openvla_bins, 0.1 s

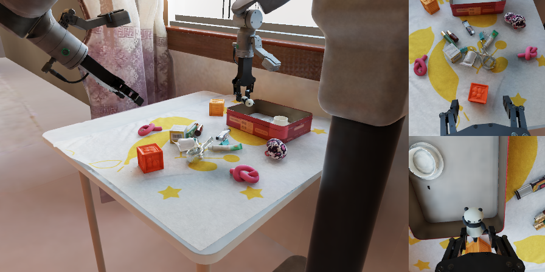R 136 -136 1034, -1 92 39, -77 24 -58, 35. L -171 -89 674, 53 46 71, 66 29 -69, 72. Camera 384, 0 -92 -40

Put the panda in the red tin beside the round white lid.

129 126 130 129 125 126 90 128 128 128 128 128 128 255
